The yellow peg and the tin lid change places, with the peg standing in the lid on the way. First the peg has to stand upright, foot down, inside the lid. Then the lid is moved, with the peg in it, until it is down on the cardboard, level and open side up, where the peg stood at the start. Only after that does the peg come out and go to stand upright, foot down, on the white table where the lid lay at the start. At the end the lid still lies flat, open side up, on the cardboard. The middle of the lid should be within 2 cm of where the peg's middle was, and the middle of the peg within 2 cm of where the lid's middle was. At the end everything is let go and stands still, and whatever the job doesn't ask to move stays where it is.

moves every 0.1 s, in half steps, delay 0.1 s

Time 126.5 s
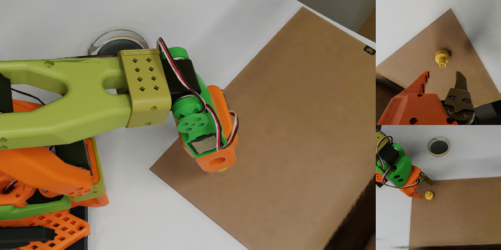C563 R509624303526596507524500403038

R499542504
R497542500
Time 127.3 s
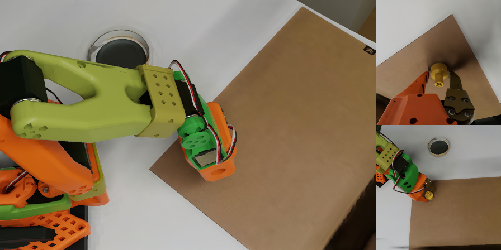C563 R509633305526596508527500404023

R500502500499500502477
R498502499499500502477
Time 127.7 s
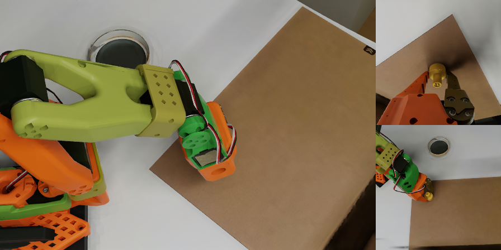C563 R509633305526596508528500404023

R500472500
R502462501
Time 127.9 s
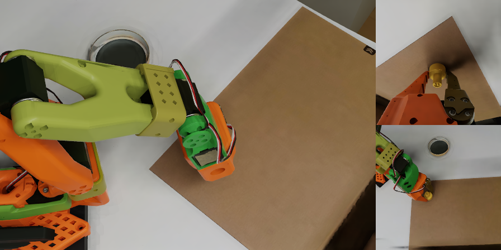C563 R508631305522597507528500404023

R508456503502500494490
R506472502
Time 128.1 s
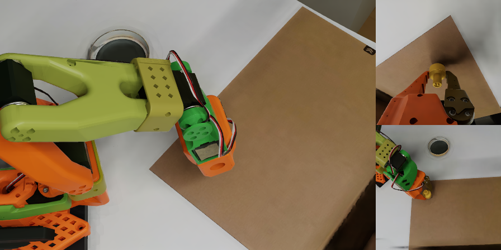C563 R508627305523597507528500404023

R506488502
R504494501
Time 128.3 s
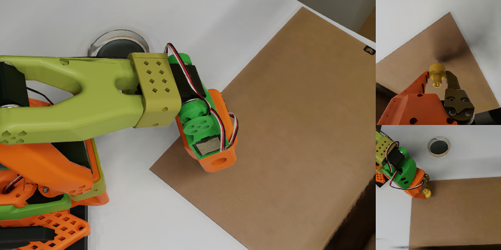C563 R508627305523597507528500404023

R504494501
R504494501
R504494501
R503494500
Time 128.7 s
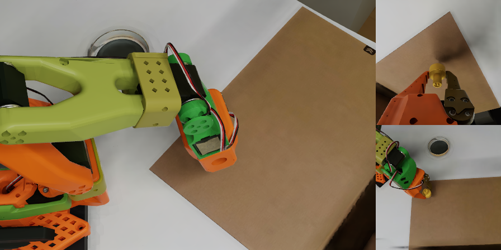C563 R508627305524597507528500404023

hold
hold
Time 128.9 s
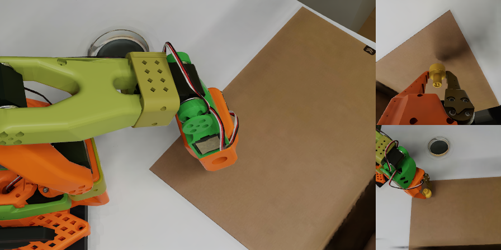C563 R508626305525597507528500404023

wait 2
R497498515500490500490
R493500530500480500490
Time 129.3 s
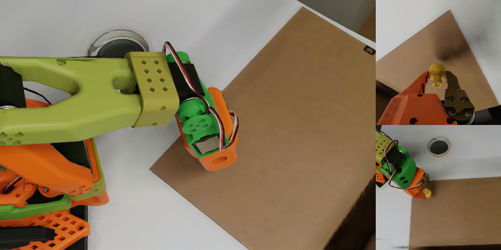C563 R508626307525596509532500405023

R483500554500464500490
R474500570500454500490
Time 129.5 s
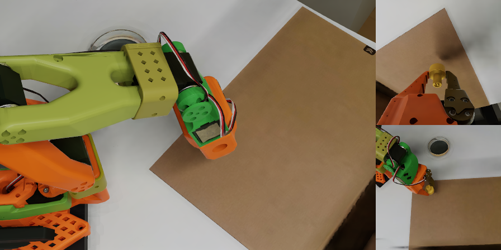C563 R507625311525596512542500409023

R462502574499448502490
R455500573498446503490
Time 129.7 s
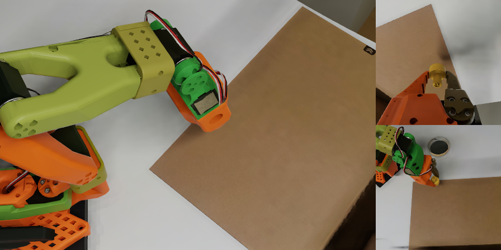C563 R503625319522596516558500419023

R445500569498446503490
R438502566499446502490
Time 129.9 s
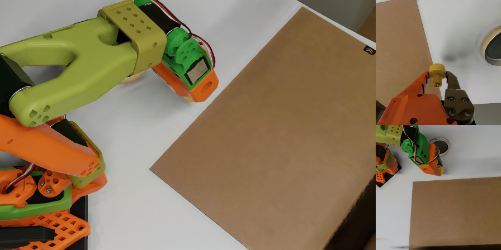C563 R498624327519596521573500432023

R430504556498448503490
R428502552497448500490
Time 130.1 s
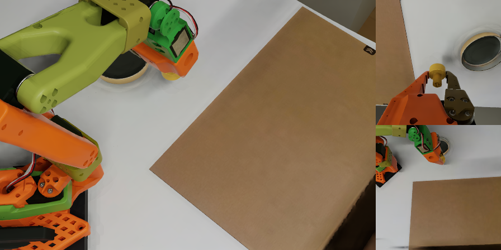C563 R491624334514596524585500447023

R432508540497454500490
R436516531497460500490
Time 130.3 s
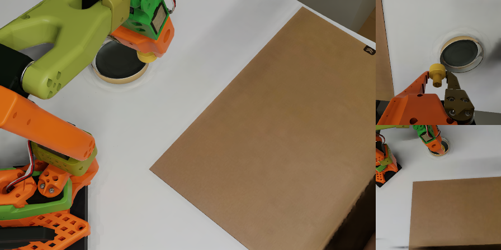C563 R484624338510596525593500463023

R461532516497476500490
R483546507497490500490
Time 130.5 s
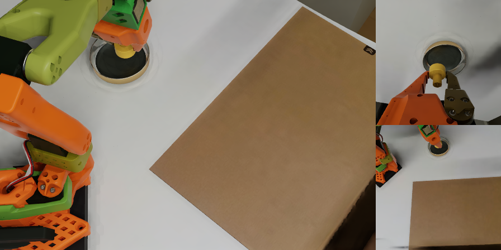C563 R479626341507596527596500472023

R492542497
R495532494
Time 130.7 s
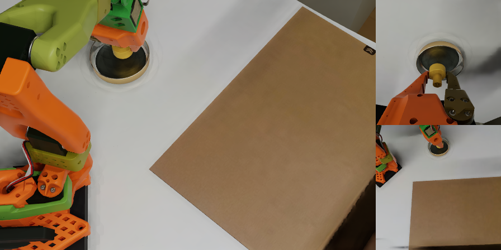C563 R479631341507596526596500473023

R496520495497498500514
R497512493497498500510
